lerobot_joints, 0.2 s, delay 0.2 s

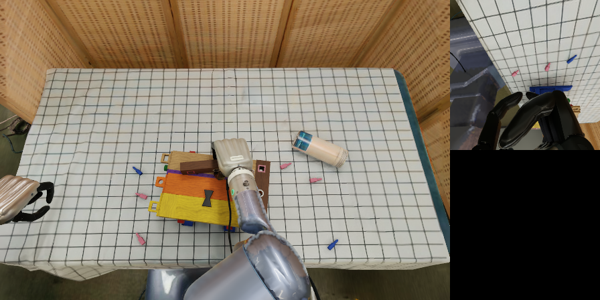R joints 133 -89 -34 -110 19 58 17, 428 -1 182, -7 63 -77, 99 11 1, 32, tips -22 98 110, -40 126 136, -40 85 90, -52 87 72, -66 87 59. L joints -52 -50 48 -99 76 82 -16, 319 406 203, -7 -49 -87, 99 -17 1, 6, tips 13 99 102, 38 109 131, 33 85 81, 45 87 64, 61 89 53. Camera 204 -32 850, 37 1 -93, 1 -100 -1
{"right_j1.pos": 133.5, "right_j2.pos": -89.0, "right_j3.pos": -34.1, "right_j4.pos": -109.8, "right_j5.pos": 18.8, "right_j6.pos": 57.9, "right_j7.pos": 17.4, "right_grip.pos": 30, "right_thumb_x.pos": -22.3, "right_thumb_y.pos": 98.5, "right_thumb_z.pos": 110.4, "right_index_x.pos": -40.4, "right_index_y.pos": 125.9, "right_index_z.pos": 135.5, "right_middle_x.pos": -40.3, "right_middle_y.pos": 85.2, "right_middle_z.pos": 89.6, "right_ring_x.pos": -51.6, "right_ring_y.pos": 86.5, "right_ring_z.pos": 72.3, "right_little_x.pos": -66.0, "right_little_y.pos": 87.0, "right_little_z.pos": 59.2, "left_j1.pos": -52.2, "left_j2.pos": -50.0, "left_j3.pos": 48.1, "left_j4.pos": -99.4, "left_j5.pos": 75.8, "left_j6.pos": 81.5, "left_j7.pos": -16.2, "left_grip.pos": 5, "left_thumb_x.pos": 12.7, "left_thumb_y.pos": 98.6, "left_thumb_z.pos": 102.1, "left_index_x.pos": 38.1, "left_index_y.pos": 108.6, "left_index_z.pos": 131.5, "left_middle_x.pos": 33.1, "left_middle_y.pos": 85.0, "left_middle_z.pos": 81.5, "left_ring_x.pos": 44.6, "left_ring_y.pos": 86.8, "left_ring_z.pos": 64.1, "left_little_x.pos": 60.6, "left_little_y.pos": 88.6, "left_little_z.pos": 53.3}

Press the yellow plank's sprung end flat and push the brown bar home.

{"right_j1.pos": 137.0, "right_j2.pos": -83.0, "right_j3.pos": -34.7, "right_j4.pos": -113.2, "right_j5.pos": 18.9, "right_j6.pos": 54.8, "right_j7.pos": 16.1, "right_grip.pos": 37, "right_thumb_x.pos": -22.2, "right_thumb_y.pos": 98.6, "right_thumb_z.pos": 110.2, "right_index_x.pos": -40.4, "right_index_y.pos": 125.4, "right_index_z.pos": 135.4, "right_middle_x.pos": -40.3, "right_middle_y.pos": 85.2, "right_middle_z.pos": 89.6, "right_ring_x.pos": -51.6, "right_ring_y.pos": 86.5, "right_ring_z.pos": 72.3, "right_little_x.pos": -66.0, "right_little_y.pos": 87.0, "right_little_z.pos": 59.2, "left_j1.pos": -52.2, "left_j2.pos": -50.0, "left_j3.pos": 48.1, "left_j4.pos": -99.4, "left_j5.pos": 75.8, "left_j6.pos": 81.5, "left_j7.pos": -16.2, "left_grip.pos": 4, "left_thumb_x.pos": 12.9, "left_thumb_y.pos": 98.4, "left_thumb_z.pos": 102.7, "left_index_x.pos": 38.2, "left_index_y.pos": 109.3, "left_index_z.pos": 131.8, "left_middle_x.pos": 33.1, "left_middle_y.pos": 85.0, "left_middle_z.pos": 81.5, "left_ring_x.pos": 44.5, "left_ring_y.pos": 86.8, "left_ring_z.pos": 64.0, "left_little_x.pos": 60.6, "left_little_y.pos": 88.6, "left_little_z.pos": 53.3}
